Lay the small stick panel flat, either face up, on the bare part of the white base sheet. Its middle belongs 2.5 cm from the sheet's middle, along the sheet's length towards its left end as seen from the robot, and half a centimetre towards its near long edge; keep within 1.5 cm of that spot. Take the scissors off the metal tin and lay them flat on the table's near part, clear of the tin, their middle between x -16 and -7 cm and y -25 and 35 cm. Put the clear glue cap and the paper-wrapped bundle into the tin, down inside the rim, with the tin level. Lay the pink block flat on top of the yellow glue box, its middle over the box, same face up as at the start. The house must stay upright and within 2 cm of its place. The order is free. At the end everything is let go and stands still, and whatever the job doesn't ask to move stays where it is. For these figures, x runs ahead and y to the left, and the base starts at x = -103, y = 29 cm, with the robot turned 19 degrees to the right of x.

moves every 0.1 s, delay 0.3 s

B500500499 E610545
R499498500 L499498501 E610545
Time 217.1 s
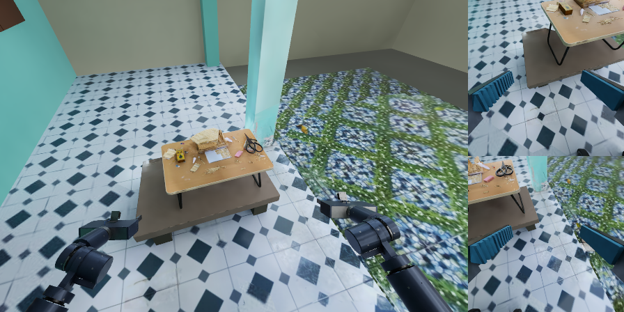C543 R600678374500568573600501499092e608637248 L392689362498567575600501502092e390640234 E505545

R499498501 L499498501 E568519
E518502
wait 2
B505499498
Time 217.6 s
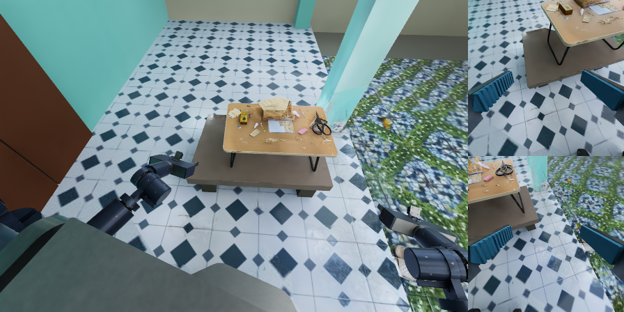C552 R647675325527568568593501463092e608634205 L448686389525567570594501466092e400637271 E522552

B509498496
B514496494
B517495493
B519494492
B519494492
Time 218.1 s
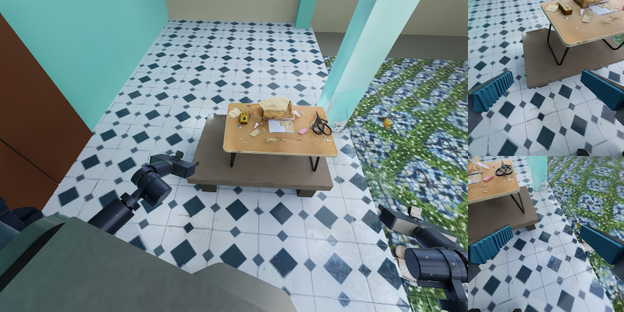C553 R644676318529568567592501460092e602635199 L448687387527567570593501463092e397638271 E522552

B520494492
B520494492
B520494492
B520493492
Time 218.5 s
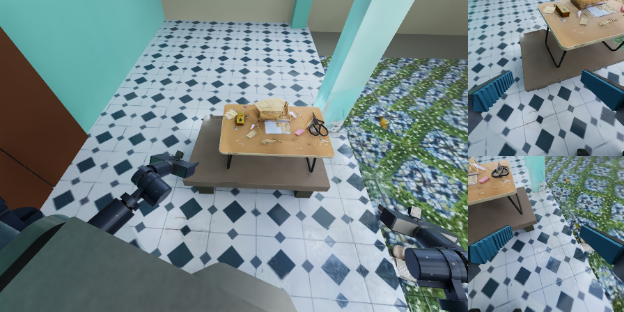C552 R648676325528568568592501462092e607635206 L450687391526567570594501465092e400638274 E522552

B519493492
B519493492
B519494492
B519494492
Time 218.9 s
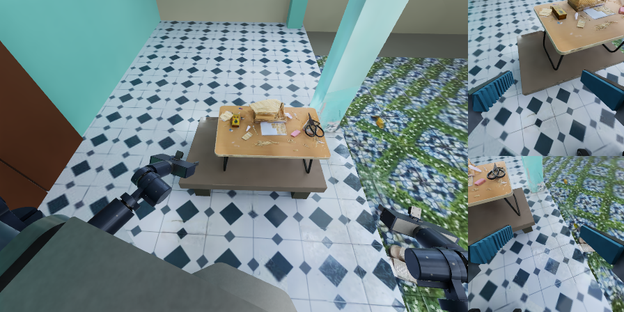C551 R645668327527568568593501462092e606627207 L447679391525567570594501466092e399630273 E522552

B520494492
B520494492
B520494492
B520494492
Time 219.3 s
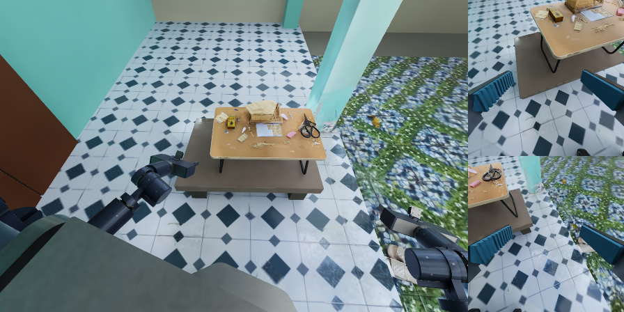C552 R648677327527568568593501463092e609636208 L450688391525567570594501466092e402639273 E522552

B519493493
B519493493
B519493492
B519494492
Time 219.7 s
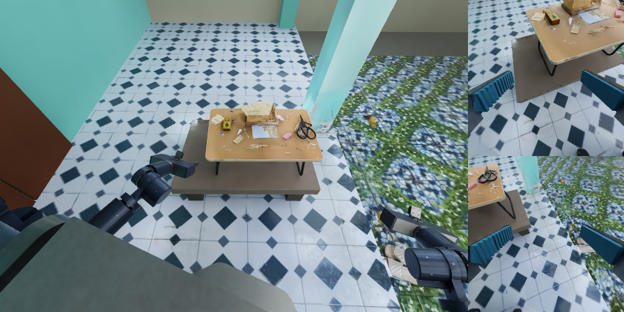C552 R642674324528568568592501461092e602633205 L445686391526567570594501465092e395636274 E522552

B520494492
B520494492
B520494492
B520494492
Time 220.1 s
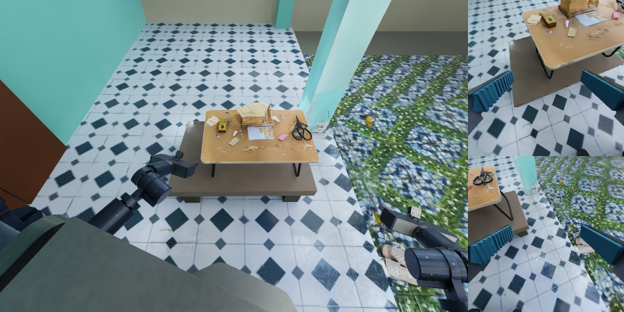C552 R649675326528568568592501461092e608634207 L451686392526567570594501465092e401637275 E522552

B519494492
B519494492
B519494492
B519493492
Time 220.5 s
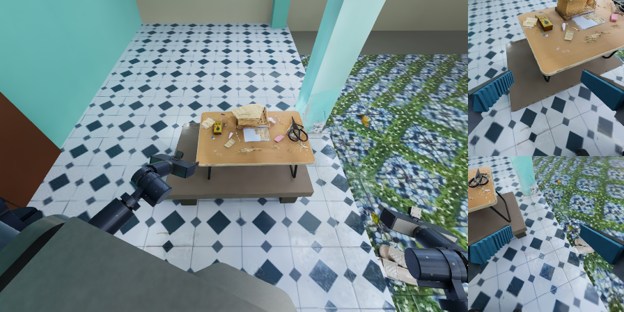C552 R649674325528568568592501461092e608633206 L452685392526567570593501464092e402636275 E522552

B520493492
B520493492
B520494492
B520494492
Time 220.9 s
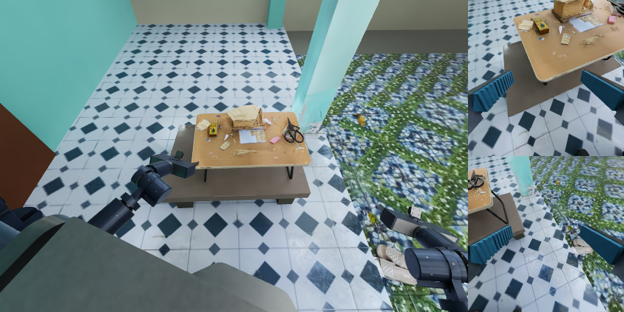C552 R647671323527568568592501462092e607630203 L448682388525567570594501465092e400633271 E522552

B519494492
B519494492
B519494492
B520494492
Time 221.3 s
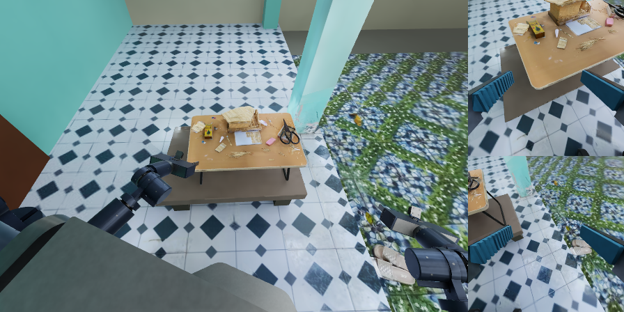C552 R645677324528568568592501461092e604636204 L448688391526567570593501464092e397639274 E522552

B520494492
B520494492
B520493492
B519493492
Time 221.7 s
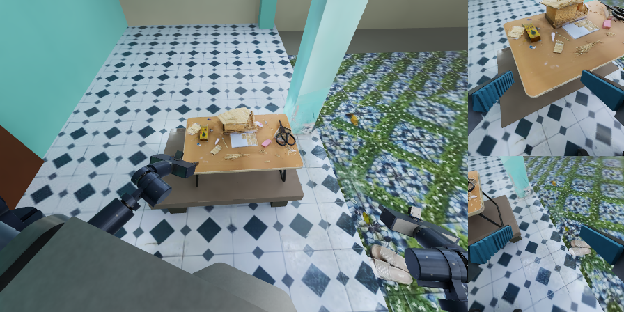C553 R645674323527568568592501462092e605633203 L447685389525567570594501465092e398636271 E522552

B519493492
B519494492
B520494493
B520494492
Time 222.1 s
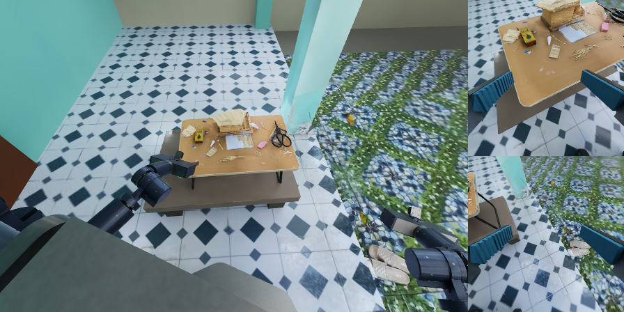C552 R646674324528568568592501461092e605633205 L448685391526567570593501464092e398636273 E522552

B520494492
B520494492
B520494492
B520494492
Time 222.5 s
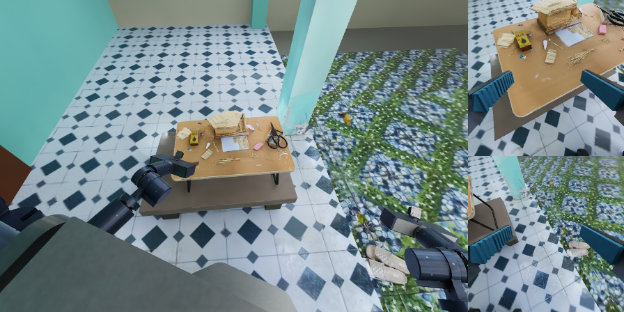C551 R648676326528568568592501461092e607635207 L451687393526567570593501464092e401638276 E522552

B519494492
B519494492
B519494492
B520494492
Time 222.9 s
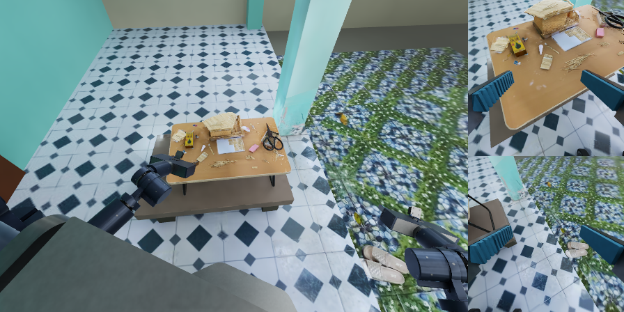C552 R647675320527568568593501462092e608634200 L449686384525567570594501466092e401637266 E522552

B520494492
B520494492
B520493492
B520493493
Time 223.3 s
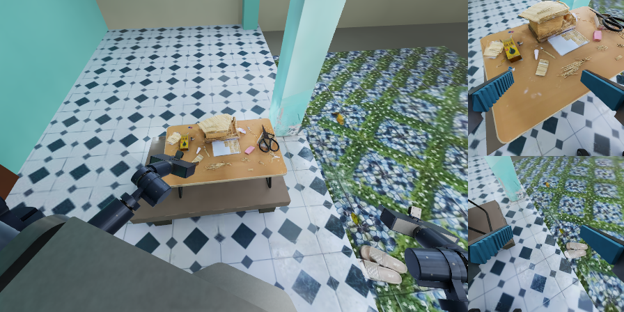C552 R647674327527568568593501462092e608633207 L449685392525567570594501466092e400636274 E522552

B520493493
B520494492
B519494492
B519494492
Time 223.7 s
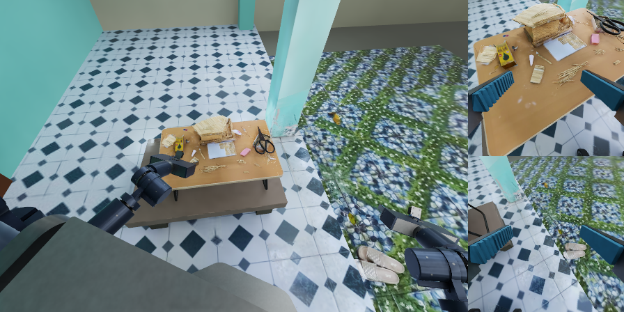C552 R645676322528568568592501461092e605635203 L447687389526567570594501465092e398638271 E522552

B519494492
B520494492
B520494492
B520494492
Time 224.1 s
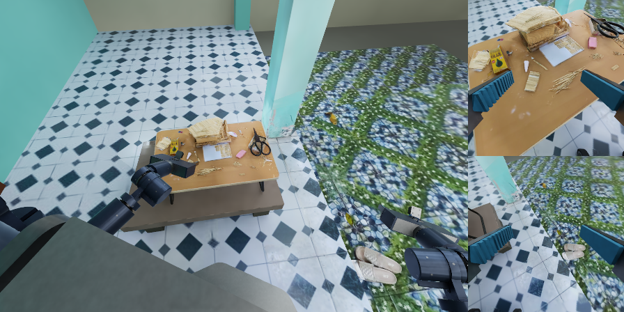C551 R648676323528568568592501462092e608635203 L450687389526567570594501465092e401638271 E522552

B520494492
B520494492
B520494492
B519494492
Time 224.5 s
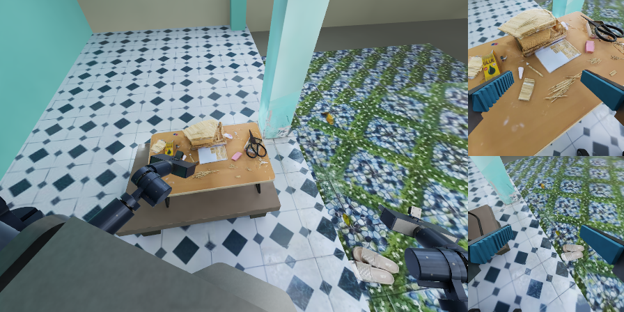C552 R646674329527568568593501462092e607633210 L448685394525567570594501466092e399636276 E522552

B519494492
B519494492
B520494492
B520494492
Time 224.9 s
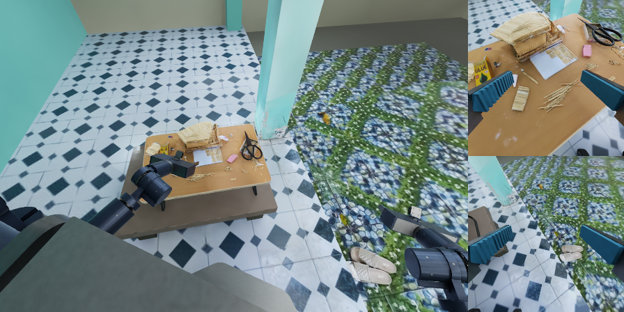C552 R645676322528568568592501461092e604636203 L448688389526567570593501464092e398639272 E522552

B520494492
B520494492
B520494492
B520494492
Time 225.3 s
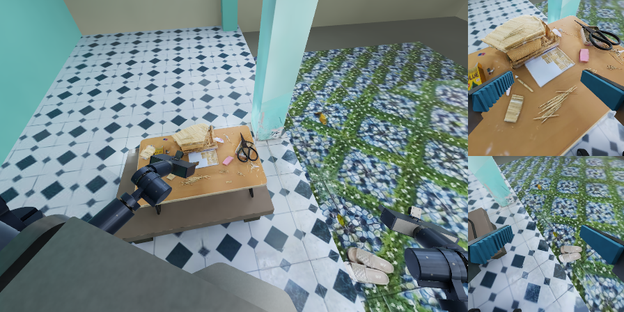C552 R647675325528568568592501462092e607634205 L449686391526567570594501465092e400637273 E522552

B520494492
B520494492
B520494492
B519494492
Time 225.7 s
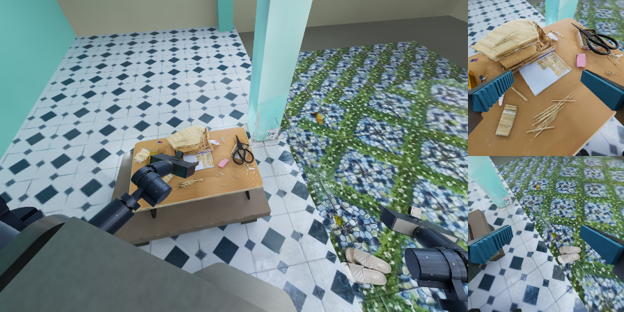C552 R647676322528568568592501461092e606635203 L450687389526567570593501464092e400638272 E522552

B519493492
B519494492
B520494493
B520494492
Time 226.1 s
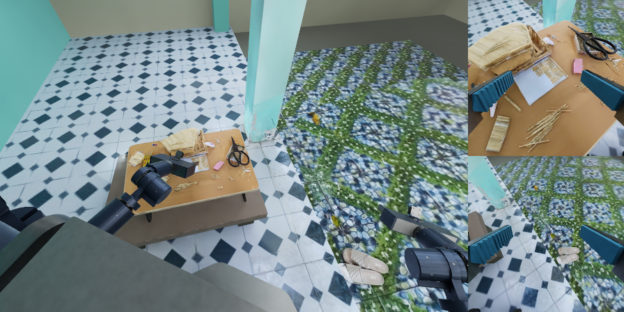C552 R649676320528568568592501461092e607635201 L452688389526567570593501464092e401638272 E522552

B520494492
B520494492
B520494492
B520494492
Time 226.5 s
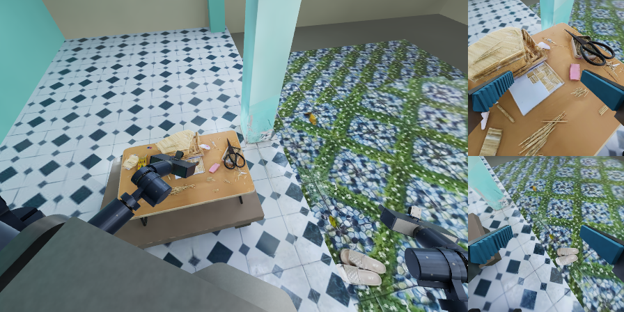C553 R652677322527568568593501463092e613636203 L453688386525567570594501466092e405639268 E522552

B520494492
B520494492
B520494492
B520494492
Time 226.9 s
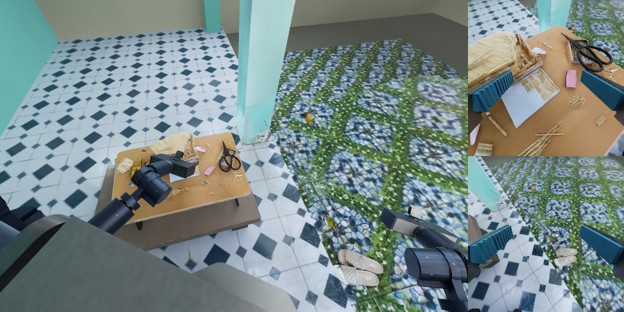C552 R649674325528568568592501461092e608633206 L451685392526567570593501464092e401636275 E522552

B520494492
B520494492
B519494493
B519494493
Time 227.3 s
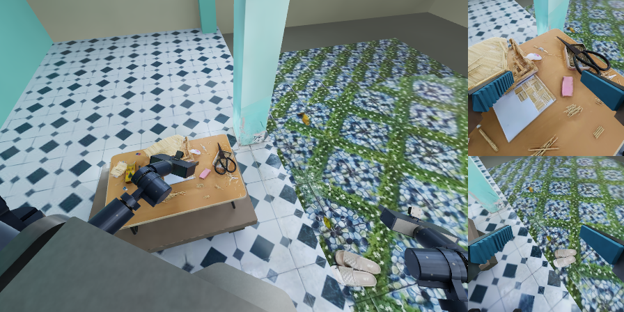C552 R649675325528568568592501462092e609634206 L451686391526567570594501465092e402637274 E522552

B519494492
B520494492
B520494492
B520494492
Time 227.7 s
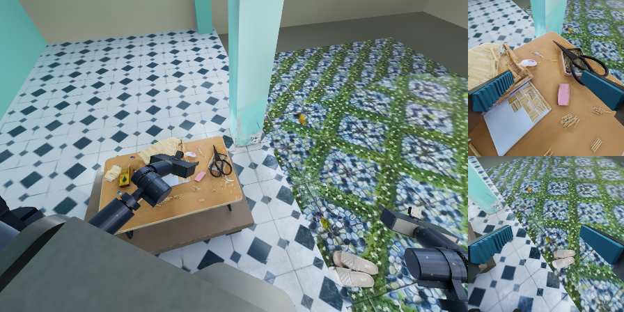C552 R650673323527568568592501462092e610632204 L452684389525567570594501465092e403635271 E522552

B520494492
B520494492
B520494492
B520494492
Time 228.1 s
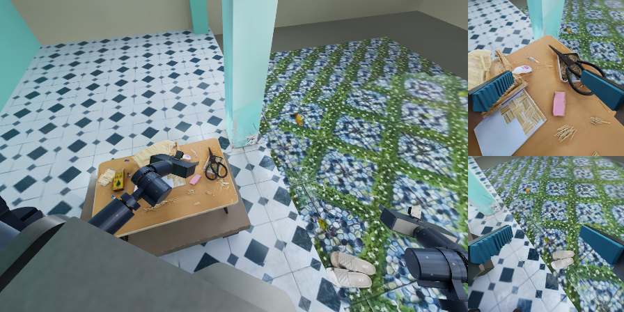C552 R649675327528568568592501461092e608634208 L451686394526567570594501465092e401637277 E522552

B520494492
B520494492
B520494492
B520494492
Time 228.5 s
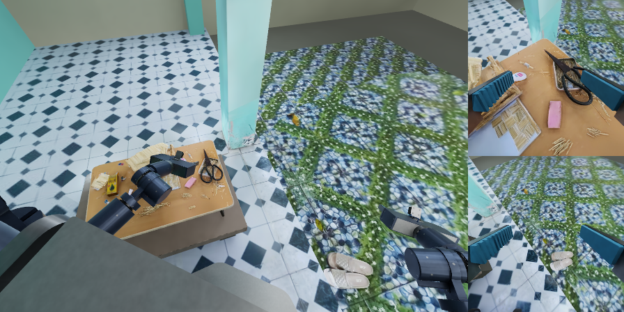C552 R645670325527568568593501462092e606629205 L447681389525567570594501466092e398632272 E522552

B520494492
B520494492
B520494492
B520494492
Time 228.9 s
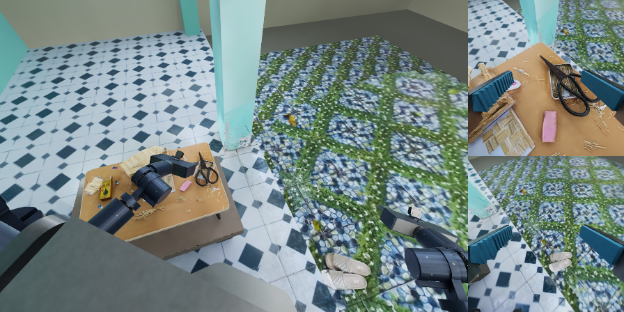C552 R649675324527568568593501462092e609634204 L450686389525567570594501465092e402637271 E522552

B520494492
B520494492
B520494492
B519494492
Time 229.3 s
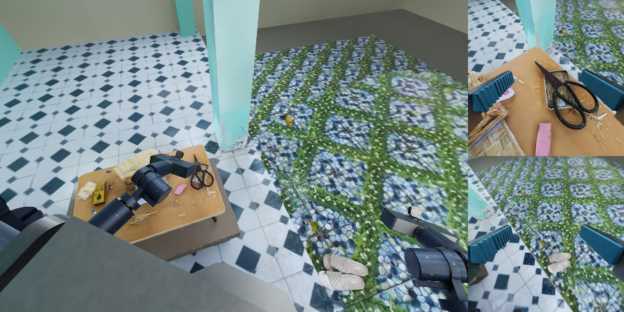C552 R648676326528568568592501462092e608635207 L450687392526567570594501465092e401638275 E522552

B519494492
B519494492
B520494492
B520494492
